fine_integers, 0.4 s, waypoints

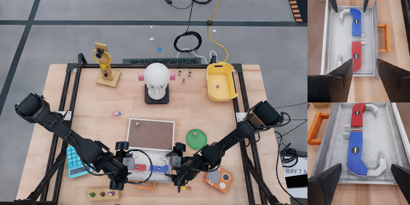R -178 -67 35, 4 71 -70, 100 -7 -1, 78. L -202 95 120, -3 -46 -89, -100 6 0, 35. Camera -308 -17 1031, 40 2 -91, 1 -100 -1
-17823,-6693,3479,-18247,-16919,-7565,7835,-20166,9486,11978,18834,-20068,4570,3530

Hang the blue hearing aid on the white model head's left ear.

-17820,-5809,2642,-18206,-16959,-7561,7891,-20180,9466,11979,18846,-20043,4583,3578
